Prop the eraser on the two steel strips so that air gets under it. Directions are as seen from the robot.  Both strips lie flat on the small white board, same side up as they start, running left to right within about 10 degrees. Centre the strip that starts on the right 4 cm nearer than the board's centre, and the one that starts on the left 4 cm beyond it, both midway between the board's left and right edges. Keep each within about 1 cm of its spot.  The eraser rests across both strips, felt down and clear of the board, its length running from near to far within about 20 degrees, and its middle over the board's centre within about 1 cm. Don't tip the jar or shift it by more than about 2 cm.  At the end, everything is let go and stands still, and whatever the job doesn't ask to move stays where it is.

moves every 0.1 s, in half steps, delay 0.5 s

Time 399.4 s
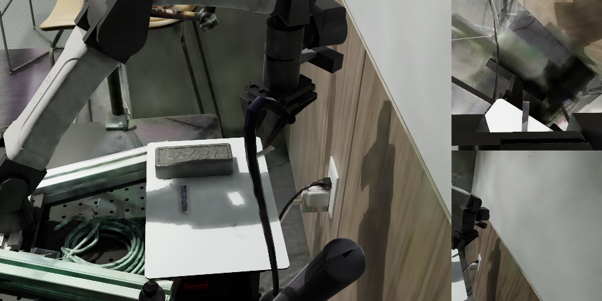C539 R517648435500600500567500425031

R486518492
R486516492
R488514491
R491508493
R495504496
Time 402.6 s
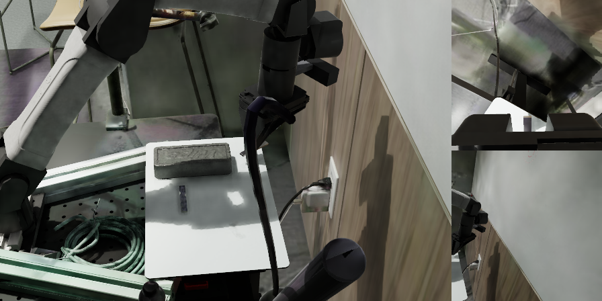C539 R513649433495600498567502426007

R503558461500414500493
R514552489499442498493
R510540497499464498493
R508522498499480498493
R506512499499488498493
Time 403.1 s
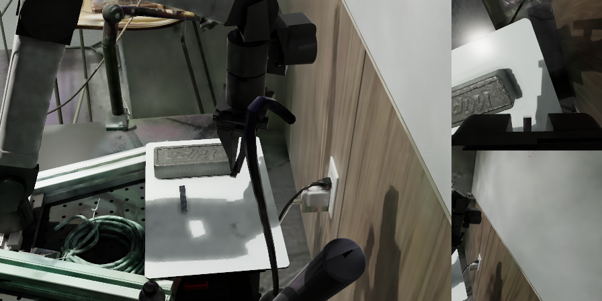C539 R506645412497600500598503478007

R506506499499492498493
R506504499499494498493
R504504500499494498493
R504504500499494498493
R503504498
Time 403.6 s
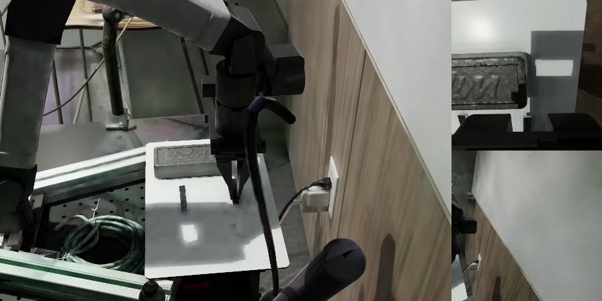C539 R506654409497600500600503506007

hold
hold
hold
hold
R500500500498500501523
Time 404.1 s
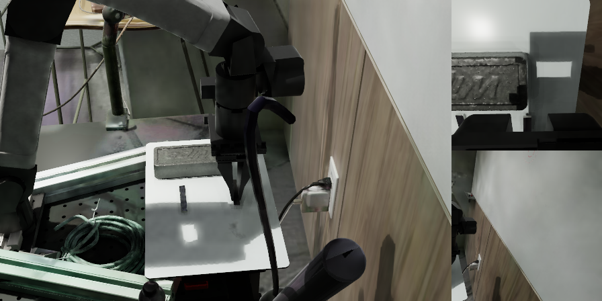C539 R506654409498600500600502508007

R500500500498500501523
R500500500500500500520
hold
hold
hold
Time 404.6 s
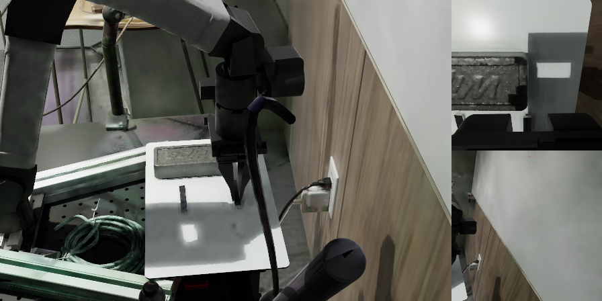C539 R507654409498600500600502510008

hold
R500470500
R500440500
R496422516501538497540
R504412535502576487540
R492432549501610486529
R475458557500626488508
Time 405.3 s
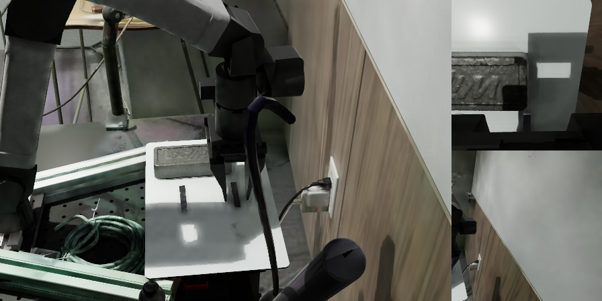C539 R506654409498600500600502510031

R465476558500636493500
R462482558500642496500
R462482562500644496500
R463484566500644496500
R460484570500630496500
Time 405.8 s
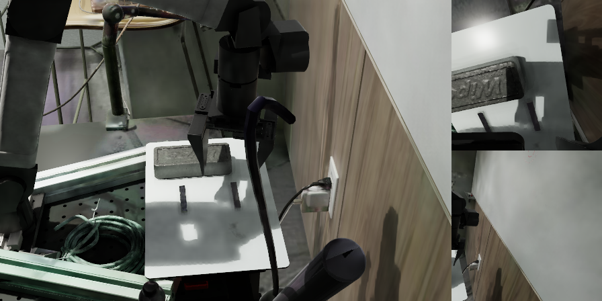C539 R503645412496600500597504477074

R455484573500614496500
R463486555500578496500
R476490533501550497500
R490494515501528497500
R493494509501516497500
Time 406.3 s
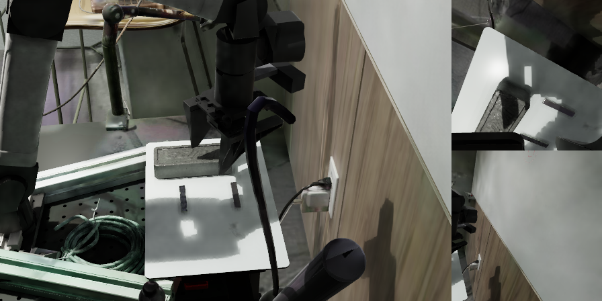C539 R495644421497600500549502413074

R497494507501510497500
R499492505501506497500
R499494505
R500496504
R499498503
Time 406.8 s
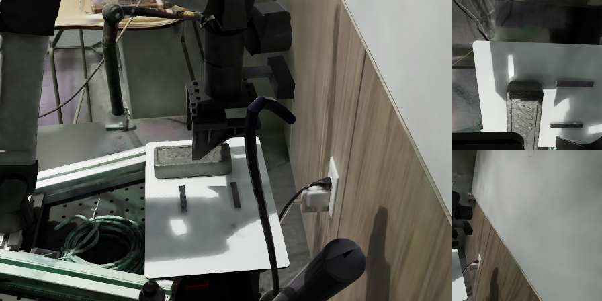C539 R490643428497600500513500401074

hold
hold
hold
R498518501
R497534502
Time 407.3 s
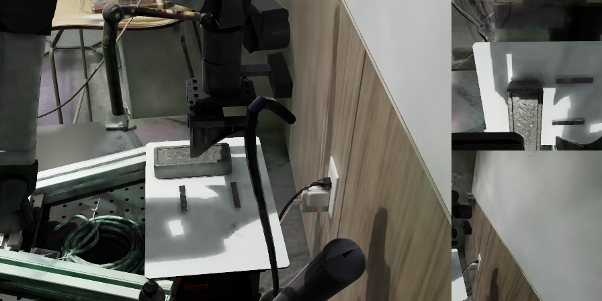C539 R489642429498600500509500400074

R493548500
R489552497
R492546498
R492542498
R495530499
R493522497499502505500
R493518497497502507500
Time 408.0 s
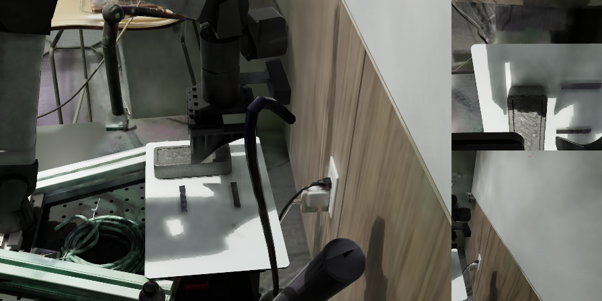C539 R490647429501600501509501400074

R496516498497502507500
R496514498499500505500
R496514498
R496514498499500505500
R496512498
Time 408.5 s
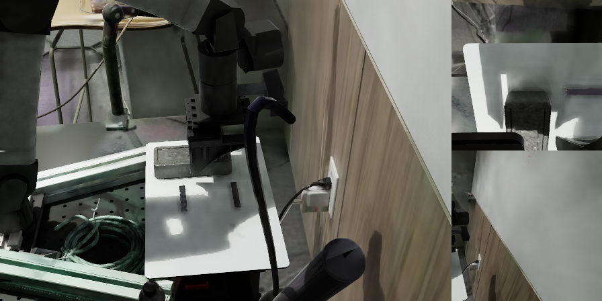C539 R489651429501600501509501400074

R498508497
R499504498
hold
hold
R502500499500500500460
R502500499500500500460
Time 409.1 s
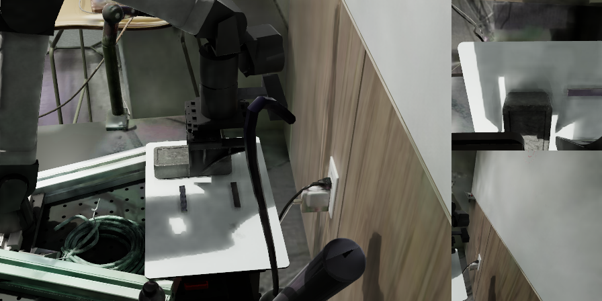C539 R489652429499600500509501400074

R502500499500500500460
R502500499500500500460
R502500499500500500460
R502500499500500500460
R502476499
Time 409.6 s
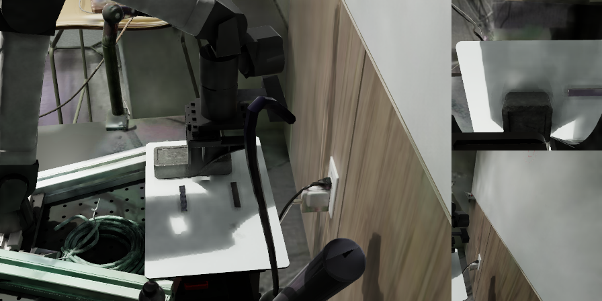C539 R488653429499600500509500400053

R502450499
R519438465
R547434435504500491490
R560456406504498488490
R560476397503494489490
R540498430502490492490
